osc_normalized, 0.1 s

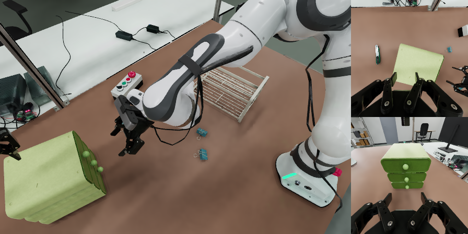R 517 -55 156, 22 75 -62, 96 -28 0, 88. L 583 196 308, 0 0 -100, -1 -100 0, 59. Camera 153 3 780, 40 -39 -83, -70 -72 0

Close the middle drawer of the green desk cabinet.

[-0.001, 0.002, 0.000, 0.000, 0.000, 0.000, -1.00, 0.002, -0.001, 0.007, 0.005, -0.001, 0.000, -1.00]
